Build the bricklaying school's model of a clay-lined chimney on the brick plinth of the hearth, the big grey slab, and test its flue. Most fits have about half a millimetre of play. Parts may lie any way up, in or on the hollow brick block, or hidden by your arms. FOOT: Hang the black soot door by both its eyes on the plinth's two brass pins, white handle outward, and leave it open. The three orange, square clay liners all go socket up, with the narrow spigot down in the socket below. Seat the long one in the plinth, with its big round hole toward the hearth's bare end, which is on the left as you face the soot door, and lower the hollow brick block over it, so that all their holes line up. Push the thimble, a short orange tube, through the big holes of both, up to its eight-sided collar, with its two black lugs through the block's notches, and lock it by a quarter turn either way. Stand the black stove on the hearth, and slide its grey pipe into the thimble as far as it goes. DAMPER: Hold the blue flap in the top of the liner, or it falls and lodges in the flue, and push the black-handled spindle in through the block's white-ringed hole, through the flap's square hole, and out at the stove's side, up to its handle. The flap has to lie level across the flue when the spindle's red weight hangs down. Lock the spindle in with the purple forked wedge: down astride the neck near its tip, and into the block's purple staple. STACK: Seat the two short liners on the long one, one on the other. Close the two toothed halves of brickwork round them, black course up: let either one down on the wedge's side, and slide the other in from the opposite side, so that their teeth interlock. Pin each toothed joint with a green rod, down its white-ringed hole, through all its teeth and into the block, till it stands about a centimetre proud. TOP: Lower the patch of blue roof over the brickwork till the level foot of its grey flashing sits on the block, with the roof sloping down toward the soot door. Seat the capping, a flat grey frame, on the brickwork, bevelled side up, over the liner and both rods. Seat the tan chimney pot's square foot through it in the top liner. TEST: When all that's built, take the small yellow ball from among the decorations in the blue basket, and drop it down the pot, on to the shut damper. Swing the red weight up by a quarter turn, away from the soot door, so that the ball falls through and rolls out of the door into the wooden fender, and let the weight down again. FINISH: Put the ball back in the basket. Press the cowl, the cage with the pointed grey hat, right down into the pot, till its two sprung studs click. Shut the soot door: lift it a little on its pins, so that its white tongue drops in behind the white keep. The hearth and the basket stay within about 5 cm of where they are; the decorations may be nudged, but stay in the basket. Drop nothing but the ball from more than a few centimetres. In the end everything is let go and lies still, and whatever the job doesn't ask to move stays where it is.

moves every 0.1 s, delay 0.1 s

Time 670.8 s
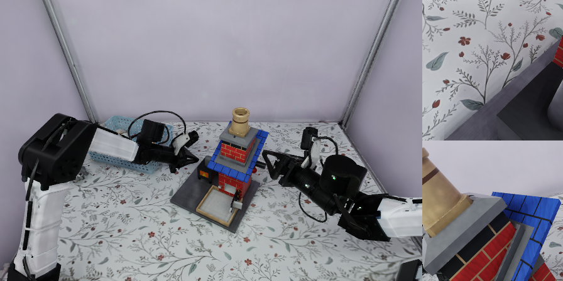C540 R539612366448506585575551542061 L489655402583548528529505405000

L500504493496501500500
L500503495
L500502497
L500501499
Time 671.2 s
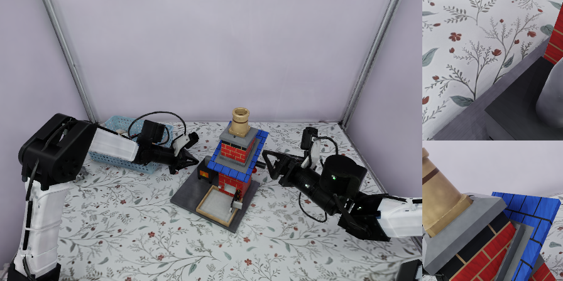C540 R539612366448506585575551542061 L489656401584549525528502404000

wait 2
L502500500
L503499500501499499500
L505500498
L507501496
L506501496
